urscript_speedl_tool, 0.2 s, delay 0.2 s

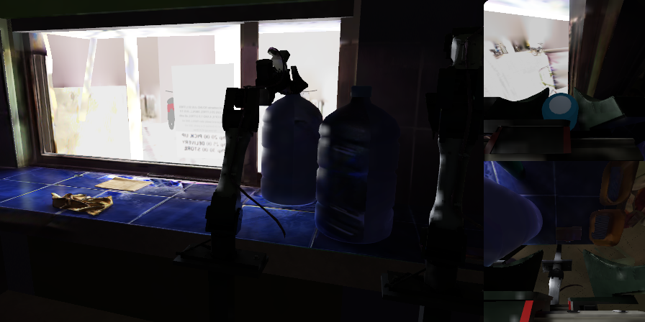R 556 148 1005, 16 87 46, 95 -1 -30, 87. L 219 29 1481, 74 -28 61, 63 1 -77, 54. Camera 475, 0 22 98, 100 0 0

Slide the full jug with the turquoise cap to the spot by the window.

speedl(in_tool([0.000, 0.000, 0.000, 0.00, 0.00, 0.00]), a=5) # right
rq_move(0) # right
speedl(in_tool([0.001, -0.003, -0.004, 0.11, 0.03, 0.04]), a=5) # left
rq_move(215) # left
